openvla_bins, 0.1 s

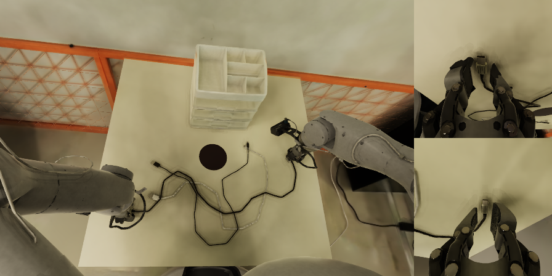R 319 78 965, -13 44 89, 83 -44 34, 22. L -252 227 803, -13 44 89, 14 -88 45, 24. Camera 863, 14 -44 -89

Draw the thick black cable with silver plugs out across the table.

128 129 129 128 128 128 46 128 128 130 128 128 128 53
